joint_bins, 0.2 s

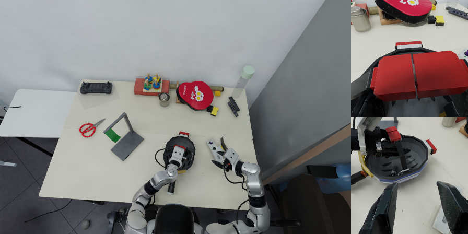R joints -40 -72 -1 -7 47 52 61, 323 -169 223, 45 74 -50, 85 -52 -1, 45. L joints -44 13 -27 -14 -48 51 45, 392 -5 135, 91 -27 -31, -29 -96 -2, 54. Camera 46 19 1061, 49 2 -87, 7 -100 2

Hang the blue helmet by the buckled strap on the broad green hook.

128 128 128 128 128 128 128 142 129 129 122 124 141 113 126 166
